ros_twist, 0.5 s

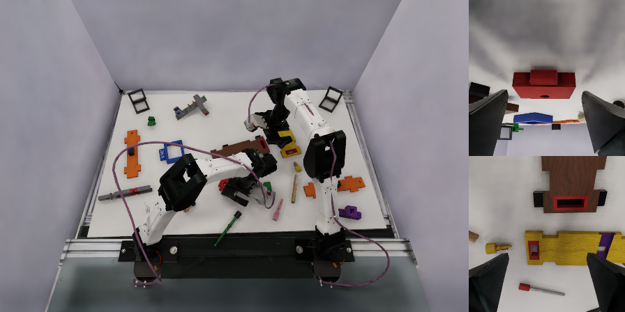R 408 -157 119, -8 25 -96, 95 32 1, 93. L 245 23 24, 12 22 -97, -90 43 -2, 89. Camera -184 -1 961, 51 1 -86, 0 -100 -1

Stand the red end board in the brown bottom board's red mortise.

right_twist: {linear: {x: 0.000, y: 0.000, z: 0.000}, angular: {x: 0.00, y: 0.00, z: 0.00}}
right_gripper: {position: 0.094}
left_twist: {linear: {x: -0.001, y: -0.001, z: 0.000}, angular: {x: 0.00, y: 0.00, z: 0.00}}
left_gripper: {position: 0.089}
